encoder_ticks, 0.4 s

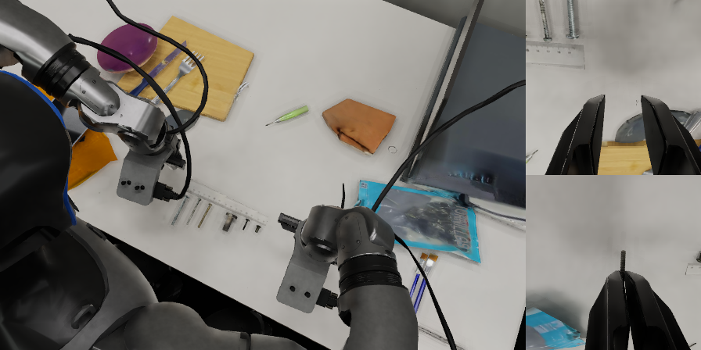R joints -67 -71 69 -5 -47 -60 44, 221 -176 57, 3 5 -100, -27 96 4, 3. L joints -96 58 -106 -35 13 18 -63, 202 91 59, 7 7 -100, -30 95 4, 26. Camera 68 -202 756, 28 21 -94, 60 -80 0
1291,1239,2831,1990,1518,1362,2544,3,958,2705,837,1652,2191,2250,1331,26

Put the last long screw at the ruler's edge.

1277,1291,2849,1949,1593,1429,2636,0,943,2764,841,1728,2163,2128,1348,34
